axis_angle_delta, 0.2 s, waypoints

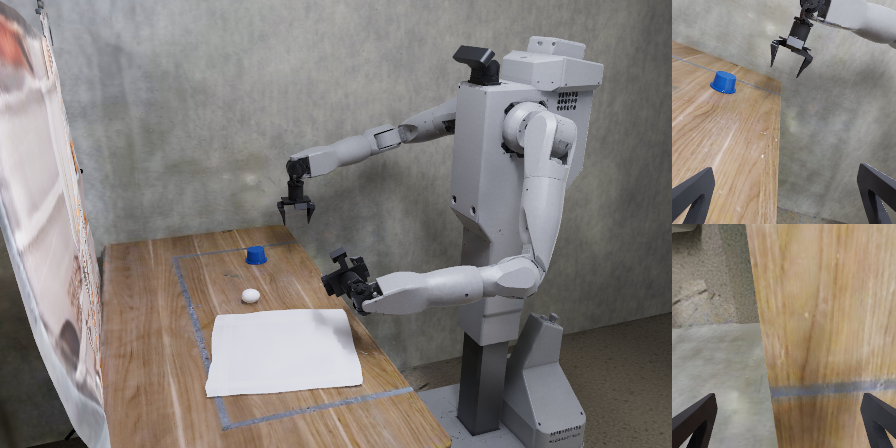R 581 -451 123, 0 0 -100, 100 -9 0, 89. L 599 82 158, 0 -100 1, -93 1 36, 89. Base. Head 0 50. Camera 1149 1647 904, -31 -89 -34, -94 33 0

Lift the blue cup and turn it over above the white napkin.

right position: 0.0 0.0 0.0; rotation: 0.37 0.57 -0.74 0.2
left position: 0.0 0.0 0.0
base: 1.0 0.2 0.0
